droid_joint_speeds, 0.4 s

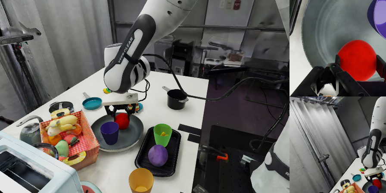R joints -11 33 0 -116 0 150 50, 585 -114 66, 0 0 -100, 87 49 0, 60. Camera 250 404 563, 33 -79 -52, -92 -39 0

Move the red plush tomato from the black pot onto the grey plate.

[0.00, 0.00, 0.00, 0.00, 0.00, 0.00, 0.00, 0.77]
